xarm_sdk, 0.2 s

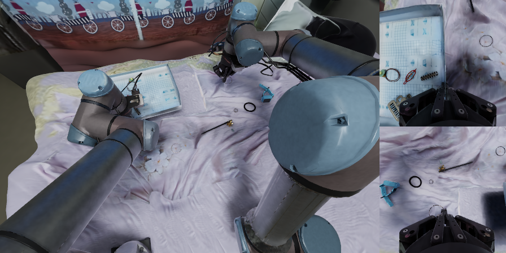R 652 -236 154, 0 3 -100, 0 100 3, 2. L 530 217 144, 16 1 -99, -99 -6 -16, 3. Camera 162 36 785, 40 -9 -91, -21 -98 0
right.set_servo_cartesian([652.4, -236.5, 153.8, 178.1, -0.1, 179.8])
right.set_gripper_position(18)
left.set_servo_cartesian([530.2, 216.9, 144.4, -170.7, -0.1, -86.7])
left.set_gripper_position(33)

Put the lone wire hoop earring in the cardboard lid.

right.set_servo_cartesian([652.4, -236.5, 153.8, 178.2, -0.2, 179.9])
right.set_gripper_position(2)
left.set_servo_cartesian([529.3, 127.9, 143.5, -171.0, 0.0, -87.0])
left.set_gripper_position(0)
